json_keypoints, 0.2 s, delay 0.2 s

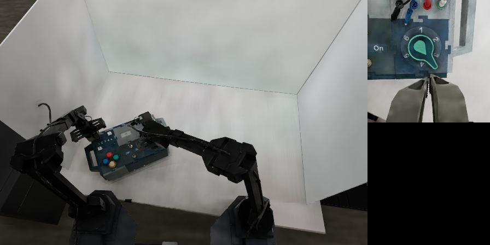R 283 91 143, 17 2 -99, 45 -89 6, 0. L 327 374 107, 7 -13 -99, -45 88 -15, 0. Camera -98 -33 995, 51 1 -86, 3 -100 1
{"right": {"points": [262.5, 88.9, 261.4, 278.3, 100.0, 142.6, 287.2, 82.1, 143.8]}, "left": {"points": [318.1, 389.9, 225.2, 322.4, 382.6, 105.1, 331.4, 365.0, 108.1]}}

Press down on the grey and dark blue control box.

{"right": {"points": [264.2, 89.8, 272.0, 282.1, 102.9, 153.6, 291.0, 85.0, 154.7]}, "left": {"points": [316.6, 389.7, 216.1, 321.0, 381.6, 96.1, 330.0, 364.1, 99.3]}}
